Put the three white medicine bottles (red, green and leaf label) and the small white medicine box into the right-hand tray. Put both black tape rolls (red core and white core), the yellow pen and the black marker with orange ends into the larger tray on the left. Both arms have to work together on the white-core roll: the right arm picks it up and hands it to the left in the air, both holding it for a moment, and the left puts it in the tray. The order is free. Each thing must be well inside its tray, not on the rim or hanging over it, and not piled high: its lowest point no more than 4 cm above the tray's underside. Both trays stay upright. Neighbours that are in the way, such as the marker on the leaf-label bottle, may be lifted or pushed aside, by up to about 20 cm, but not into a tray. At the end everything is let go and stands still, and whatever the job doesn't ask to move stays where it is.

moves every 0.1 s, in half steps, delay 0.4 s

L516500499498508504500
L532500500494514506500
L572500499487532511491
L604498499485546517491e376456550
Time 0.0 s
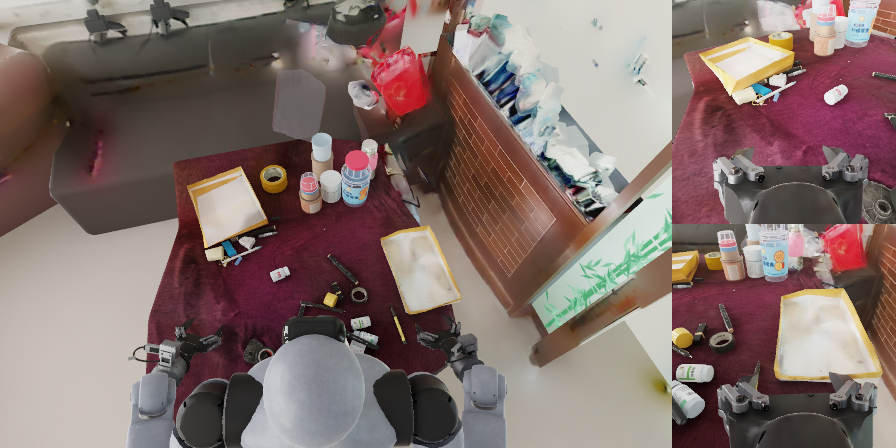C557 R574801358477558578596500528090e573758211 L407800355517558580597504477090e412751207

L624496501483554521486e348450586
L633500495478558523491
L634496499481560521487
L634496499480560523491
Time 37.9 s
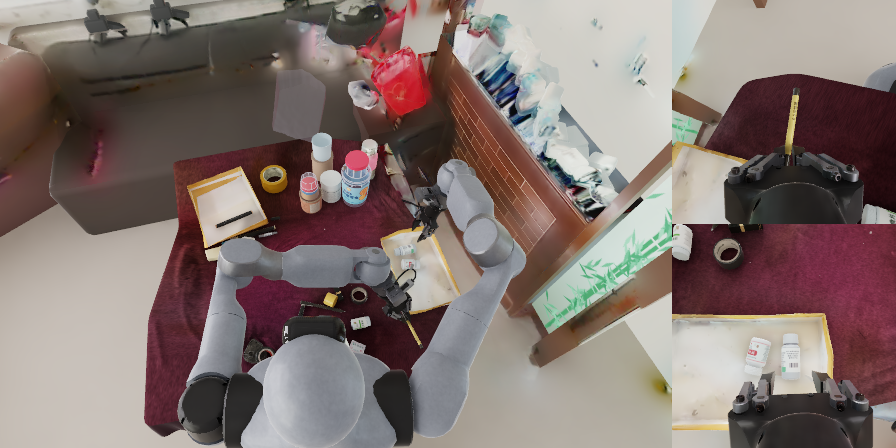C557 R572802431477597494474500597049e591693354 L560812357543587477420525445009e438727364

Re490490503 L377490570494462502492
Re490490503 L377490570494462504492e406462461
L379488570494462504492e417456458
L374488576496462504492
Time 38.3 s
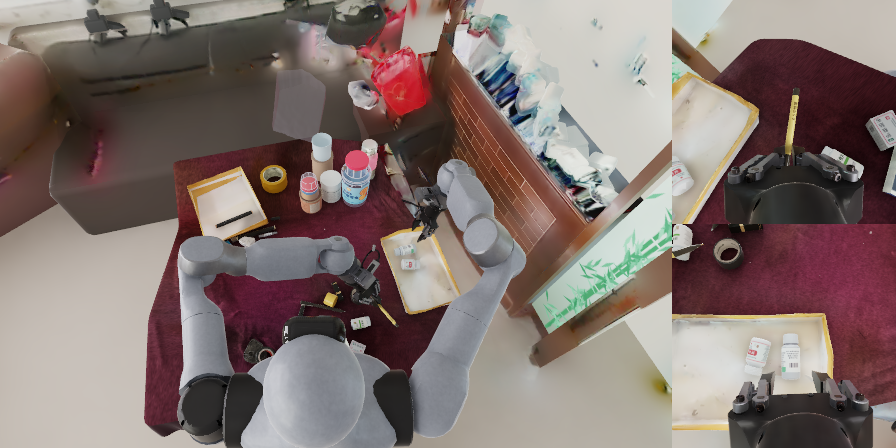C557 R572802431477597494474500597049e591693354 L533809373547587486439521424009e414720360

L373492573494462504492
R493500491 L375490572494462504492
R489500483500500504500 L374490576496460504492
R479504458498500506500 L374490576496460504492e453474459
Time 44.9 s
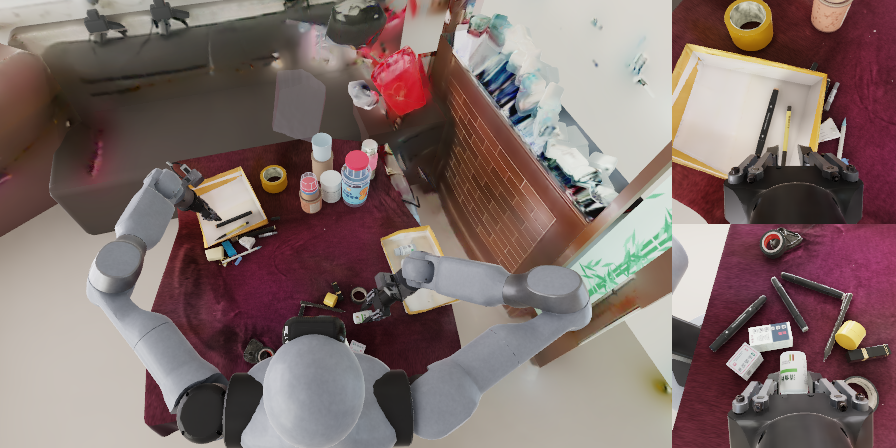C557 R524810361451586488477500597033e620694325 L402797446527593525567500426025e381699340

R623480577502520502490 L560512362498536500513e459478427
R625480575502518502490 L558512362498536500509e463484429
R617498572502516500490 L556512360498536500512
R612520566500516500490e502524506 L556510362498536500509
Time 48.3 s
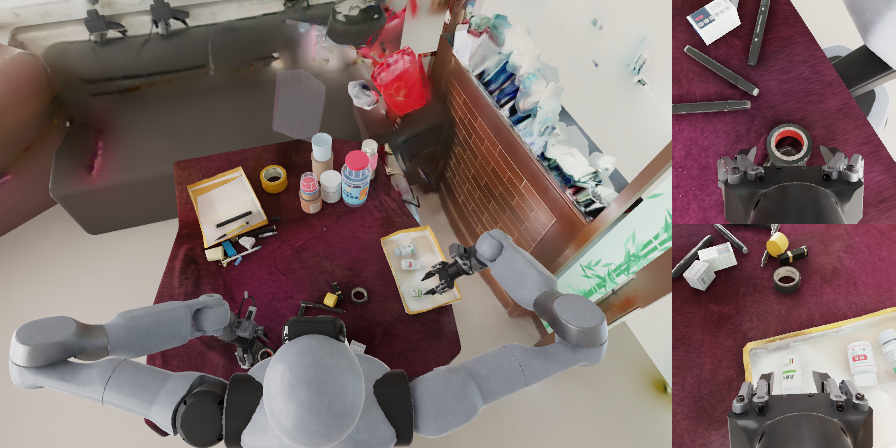C557 R576811388448585499500501600050e628704312 L448822334533594489472499404084e359700302

R500496500 L502500500500500500491
L502498500500500500491
L502498500500500500491
L500480500
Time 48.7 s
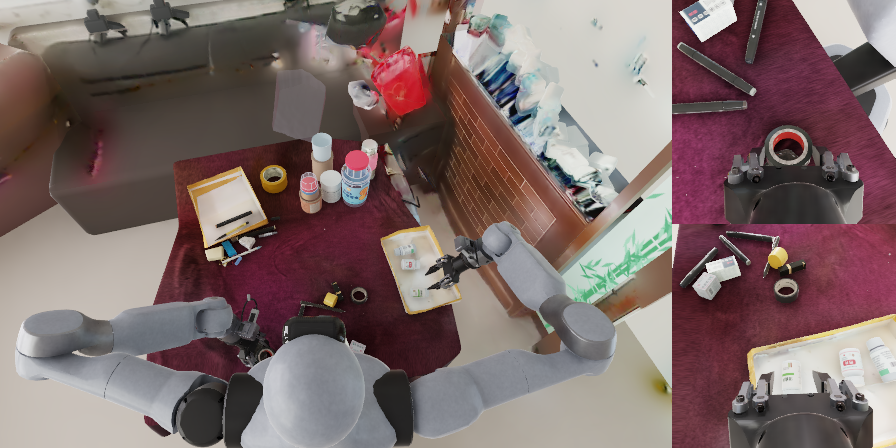C557 R577802388448585500500500600050e630704307 L449825333533594489472498404060e360701305

L500462500
L502442504
L502430504
L504444506
L504464506
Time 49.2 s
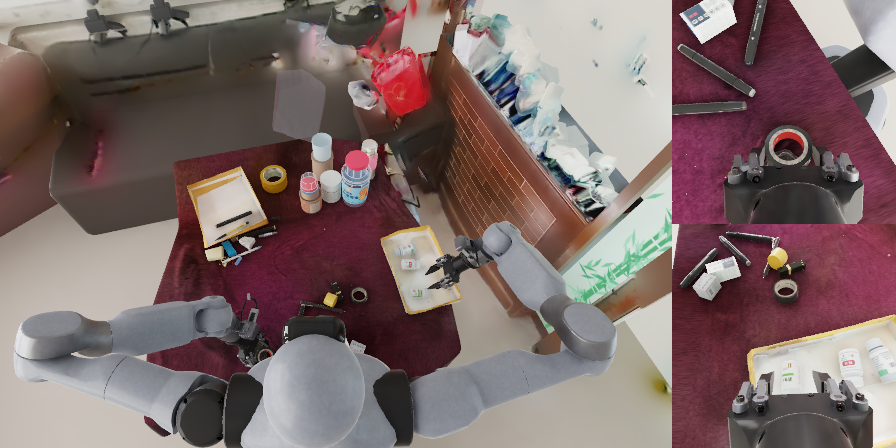C557 R577802388448585500500500600050e630704307 L449822333533594488472498404060e360700303

L502482504
L502492504
hold
hold
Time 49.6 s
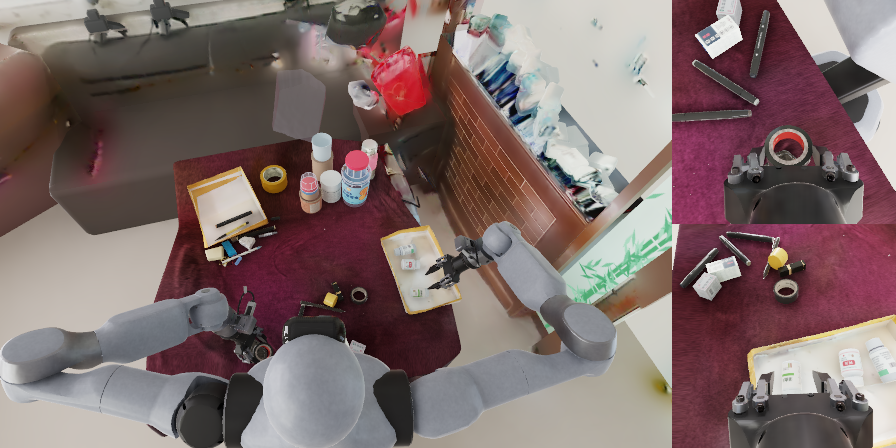C557 R577802388448585500500500600050e630704307 L449811333533594488472498404060e357700295

hold
L493498516502494500490
L488496531504486498490
L471494570506468496490
L459492601508454495490
L447490625511444493490
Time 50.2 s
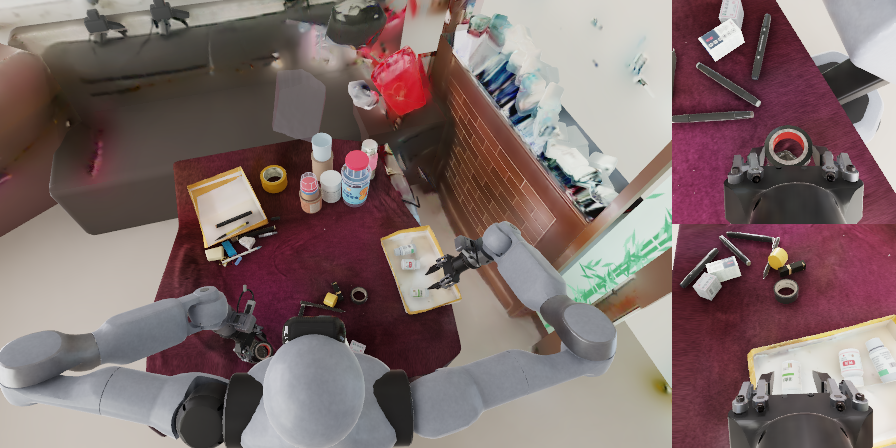C557 R577802388448585500500500600050e630704307 L449810334533594489473499404060e357702292

L443488630511440493490
L441488634513440493490
L441490632513442493490
L439492628509440493490
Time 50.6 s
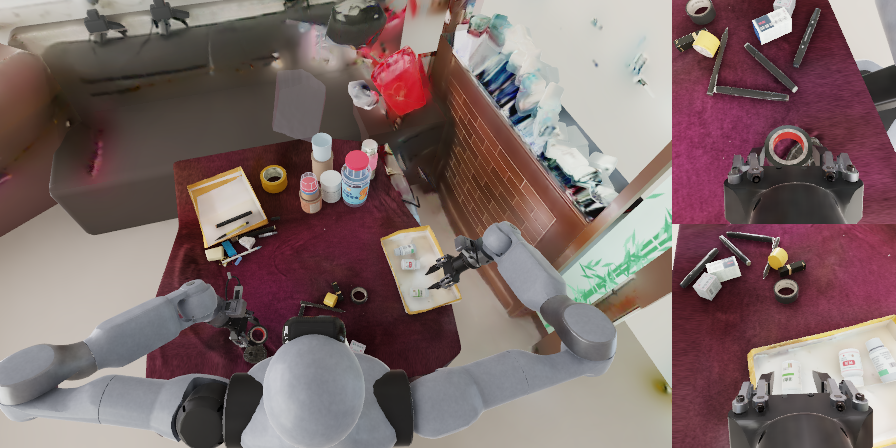C557 R577802388448585500500500600050e630704307 L443808349537593502498503400060e356705288

L439492628508442495490
L439492628510442495490
L439492626510442495490
L439492624508442495490e519470571
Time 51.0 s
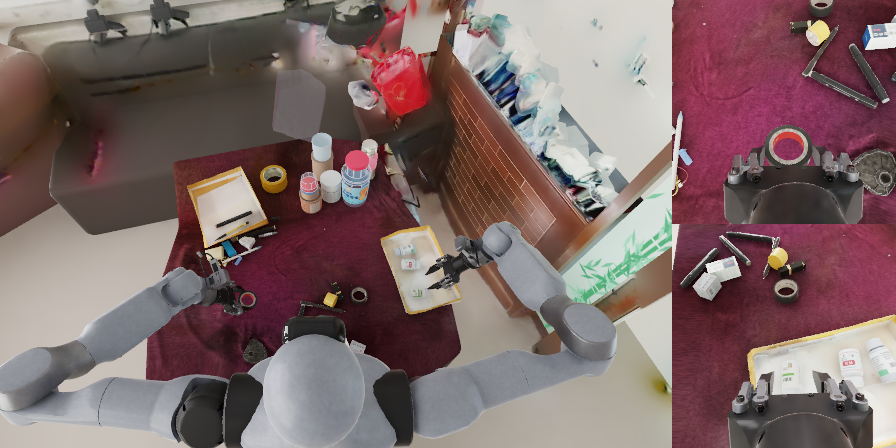C557 R577802388448585500500500600050e630704307 L432805376537589527542510410060e356705287

L441490628510442495490e526468582
R490502499 L437492628510444497490
R480502499500498498500e495488508 L439494626508442495490
R452506497500496494507e493486518 L441490628511442493490
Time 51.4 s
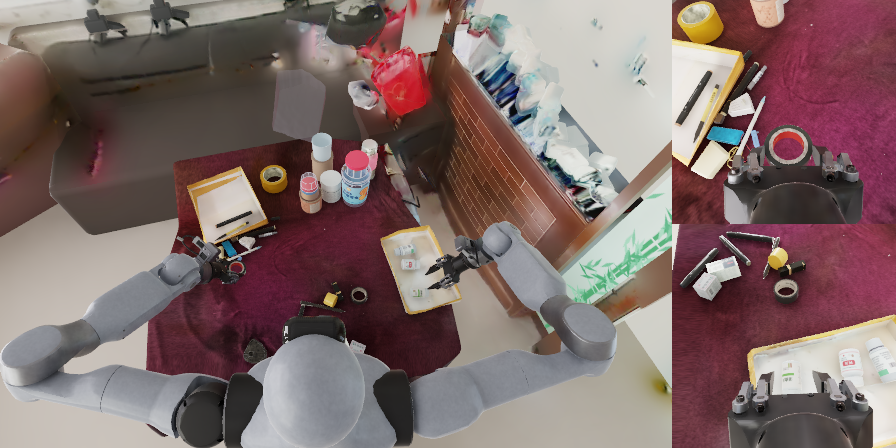C557 R577802388448585500500500600050e630704307 L421803403526584547577511438059e358702298

R428508495501494492507 L443488630512442495490
R405510489501490490512 L441490630510442495490
R392512493501490488508 L443490630511442493490
R384512490499488488512 L437494630510442495490
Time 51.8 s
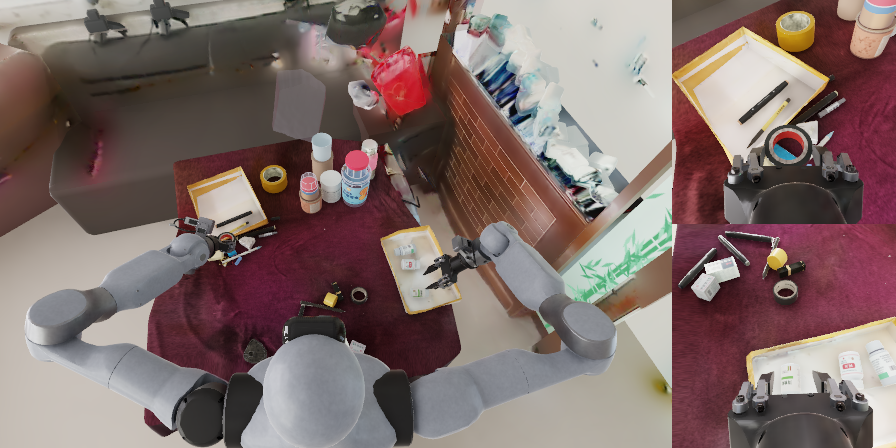C557 R573803389450586501500499600052e629703309 L407800433504579561598509483059e366698318

R385514486499488488508e467504568 L439500630510442495490
R391516486499490488511e465514568 L453542597508456497490
R393516489499490490508 L464582562506472498490
R412528490498492494508 L474606522502486500490
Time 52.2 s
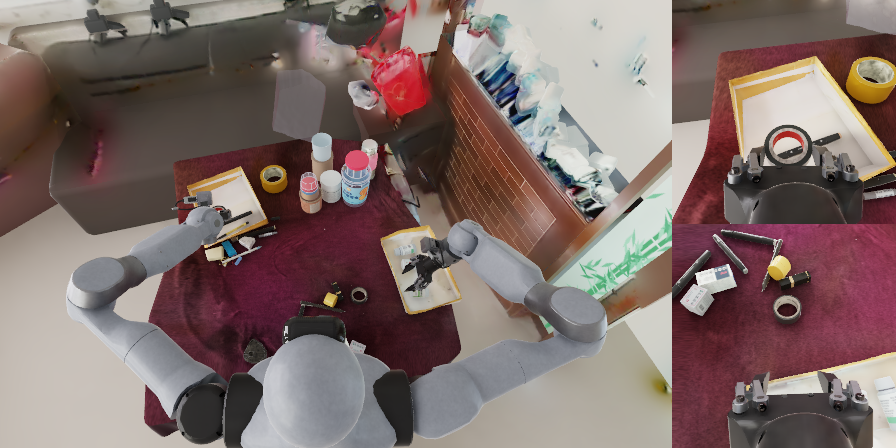C557 R553805388458591499494499600066e624701319 L396798459481575563597503526059e379702337

R435542489498494496500 L486596505
R463548489 L492574497
R474542494 L496558498
R488532497 L496536502
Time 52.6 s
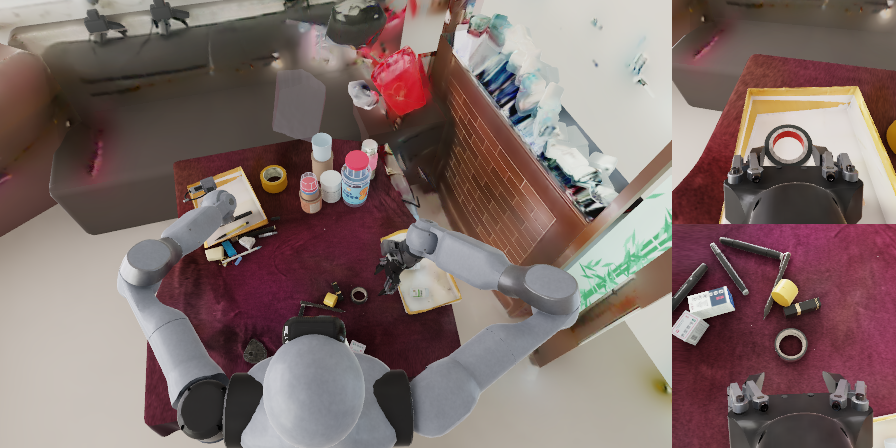C557 R534808388465593497489499599077e618701331 L391809473469573561589499546059e392712350

R492522495 L496528500
R496510498 L496512502
R498504498 L498506500e510494507
Le508492507
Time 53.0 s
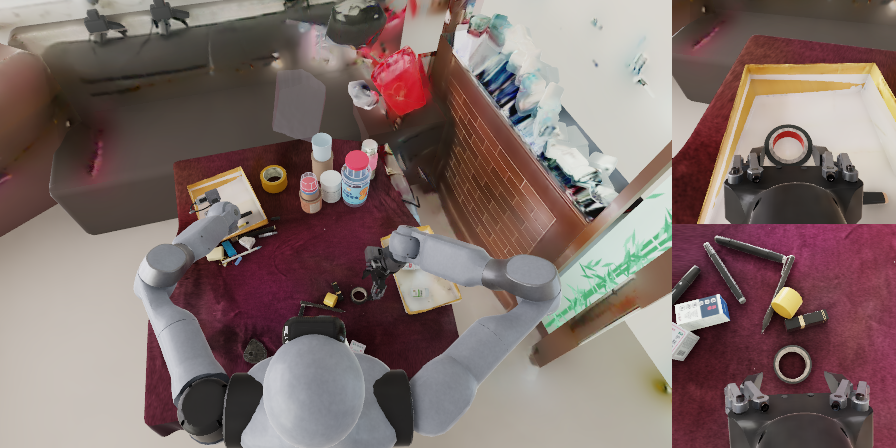C557 R526817386466594496487500599080e613704338 L390824473468573560588499547059e397721353

L498496502
R498502498 L498496502
hold
hold
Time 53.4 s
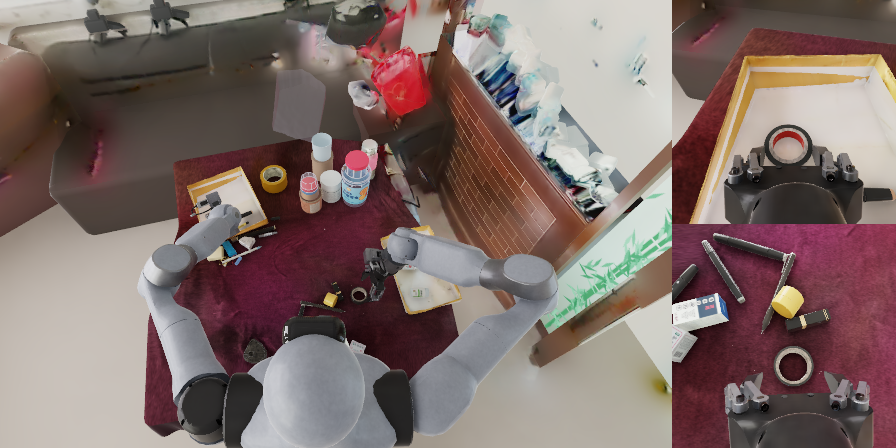C557 R526818386466594496487500599080e612705339 L390826473468573560588500547059e398722353

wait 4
R496512500 L500500500500500500518
R490524499 L500500500500500500518
R488532499 L500500500500500500513
R488534499
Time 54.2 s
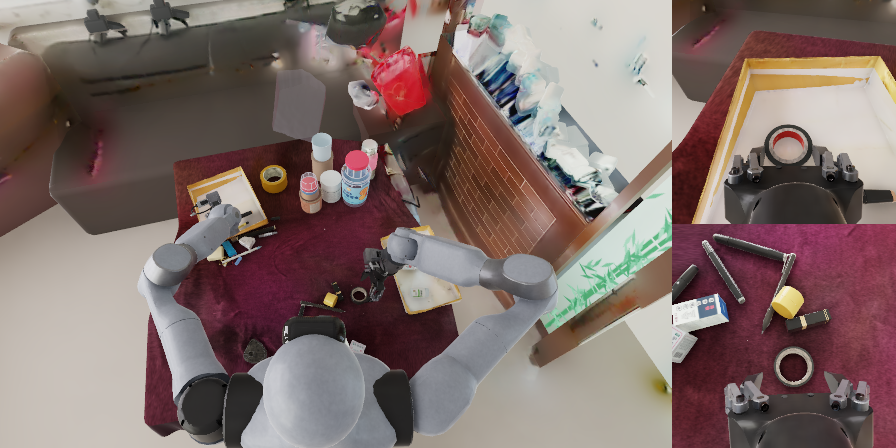C557 R526818386466594495487500599080e612705339 L389825473468573561588500547059e399721353

R490528499 L502488498
R492522497 L502474494e496470500
R498512500502500500465 L505444492e482448493
R500504500502500500465 L507420488
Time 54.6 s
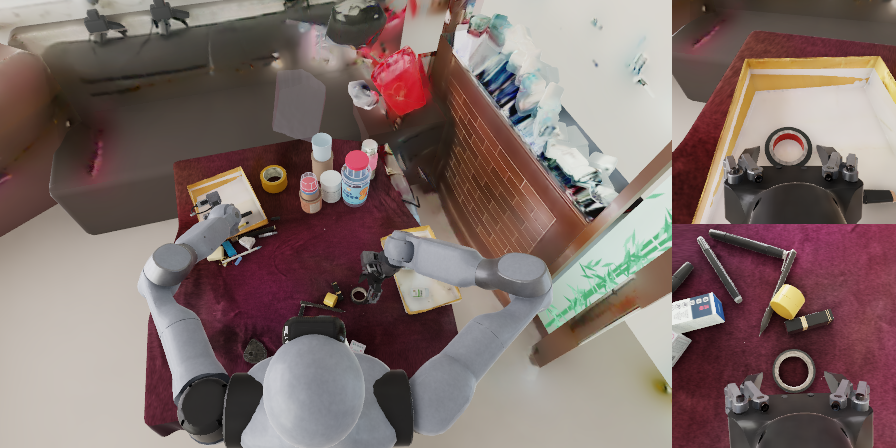C557 R523824386466594495487500599080e610707341 L389825473468573561588500547075e398720353

R500500500500500500475 L509410489
R502500500500500500491 L513412487
R502500500500500500491 L511426489
R500500500500500500491e494488506 L511440493
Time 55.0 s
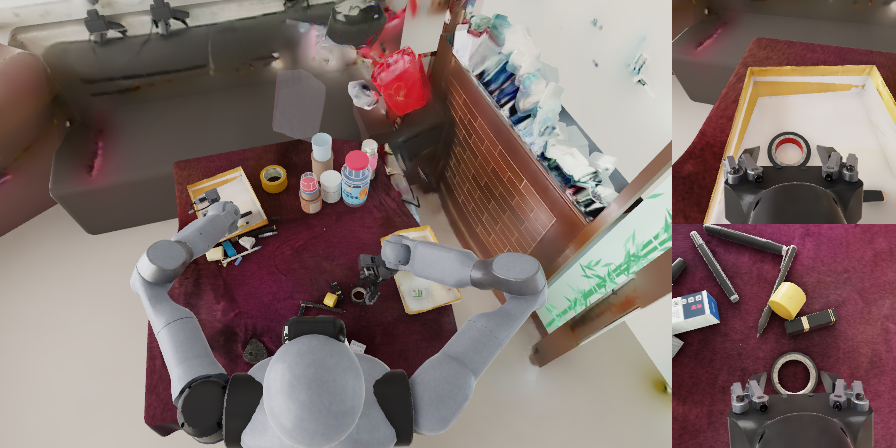C557 R522826386466594496487500599063e609709343 L389817472467573560588500548075e396714352

R500482500e498478500 L508462495
R502462500 L506474498
R500438502 L502490498e492504495
R500426504 Le494510496
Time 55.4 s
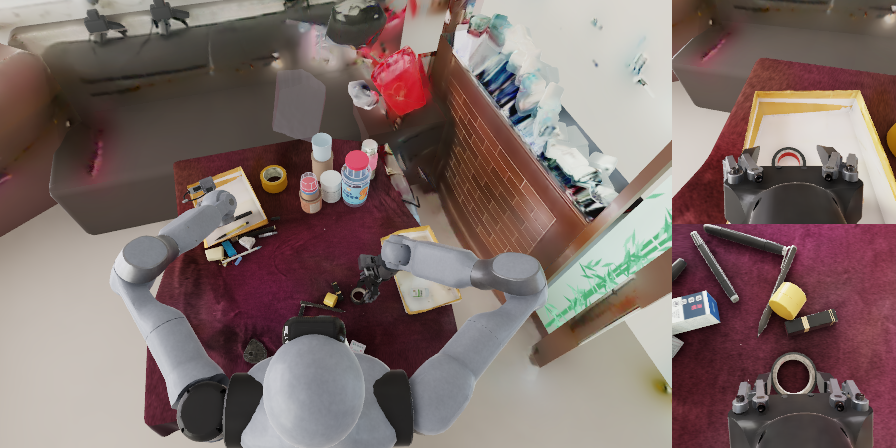C557 R522826386465594496487500599055e609708342 L391799469467573560588500547075e391704348

R496440504 L500504498
R496460504 L502506498
R498482500 L500504498
R498492502 L500504498
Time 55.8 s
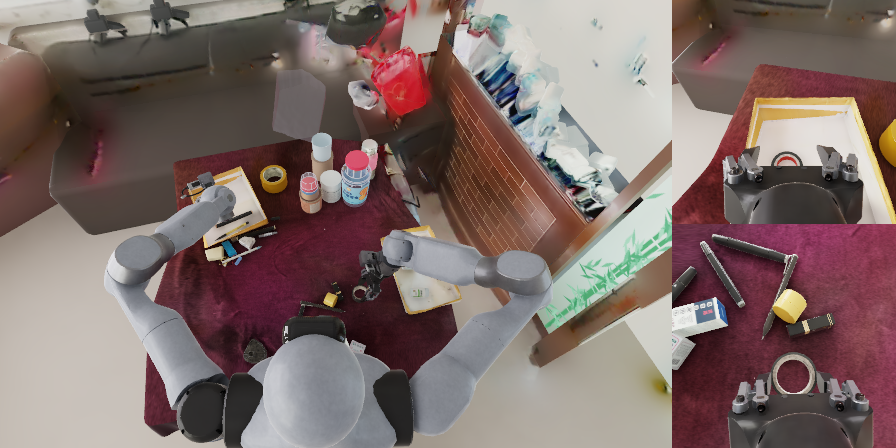C557 R523816385466594495487501599055e610704341 L391796469468572561588499547075e389702347

R498496500
R498496502
R498496502
R498496502
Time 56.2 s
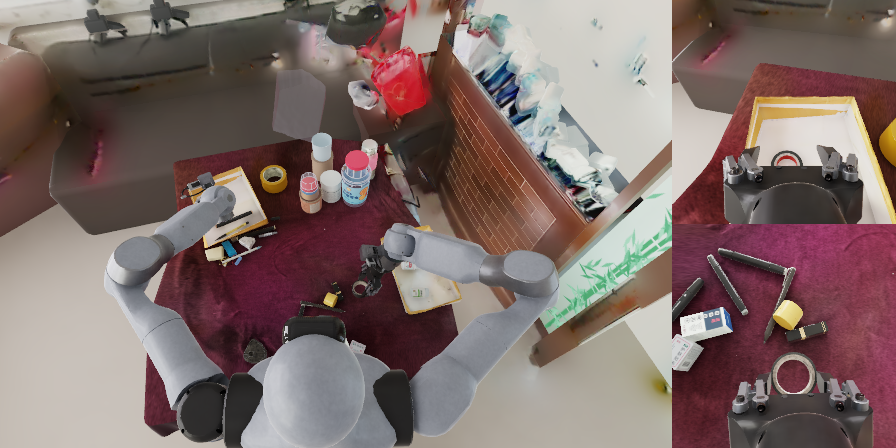C557 R523812386466594495487500599055e611701339 L391796469468573561588500547075e389702347

hold
hold
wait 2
R492494501500500506490 L509494487501500492500
R484486503499500512490 L518490475503502486500
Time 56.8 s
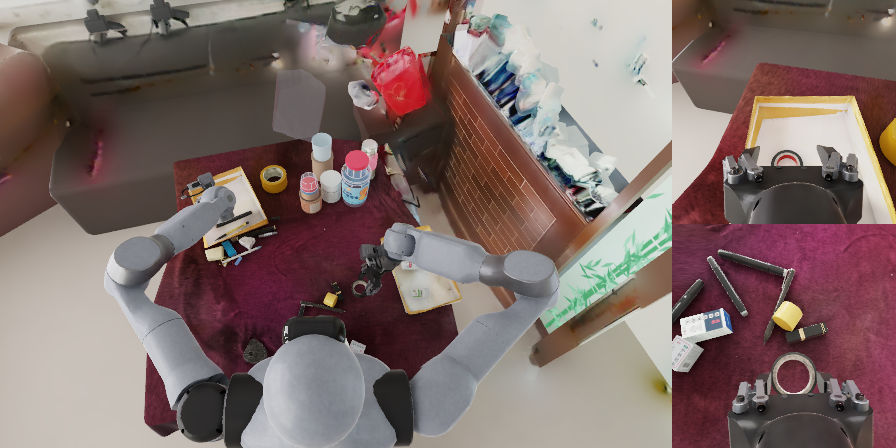C557 R523811386466594496487500599055e611701339 L392796469468573561588500547075e388702346

R469468508500504526490 L540474449508508470500
R455454511499506538490 L562466422511512457500
R447444514499506546490 L571460403512512449500
R439438518498506552490 L586458394512514445500
R438436520498508554490 L586454392514514445500
R439438518496508552490 L584454390514514445500
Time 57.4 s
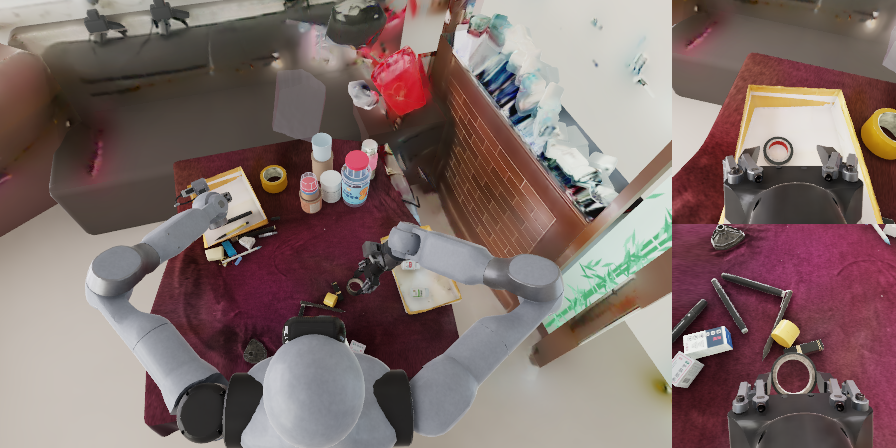C557 R516805386449586496489498599055e614703336 L398793459485575565588480543075e377701333

R439438516496506552490e507558490 L584456390514514445500
R439438518498506554490e502564496 L582456391514514445500
R439438518498508554490 L580460389512514445500
R439440518496508552490 L576462387510514445500
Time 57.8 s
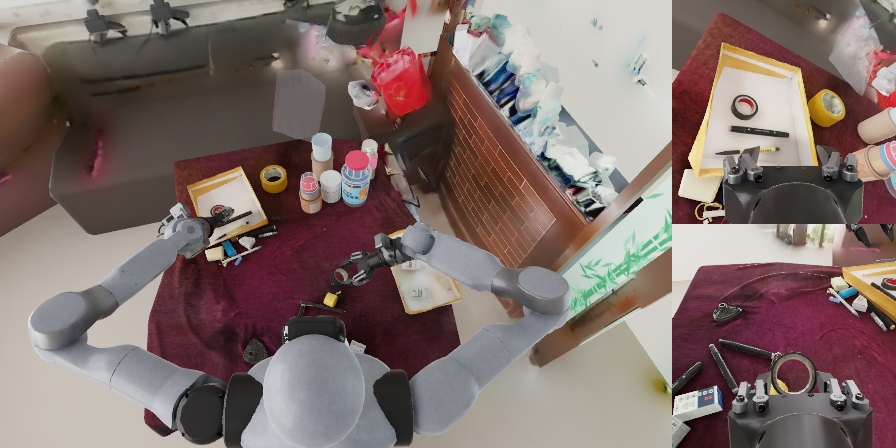C557 R503792389422563497493496600055e618710332 L412786439517569571578447533075e362704310

R437438514496506552490 L576464387510514445500
R439442514498506552490 L574466389510512445500
R445450512499504546490e467576518 L574468389510512445500
R451458511497504540490e467578512 L572468387510514445500
